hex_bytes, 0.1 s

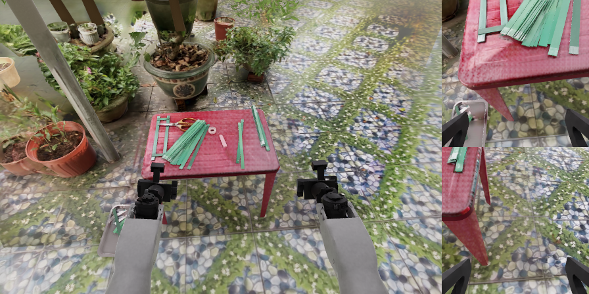R 346 708 448, 9 58 81, 99 -14 0, 89. L -228 724 444, -8 61 79, 99 13 -1, 89. Base. Camera 792, 0 76 65, 100 0 0

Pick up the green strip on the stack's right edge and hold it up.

80080080080080080003380080080080080080002083E805800
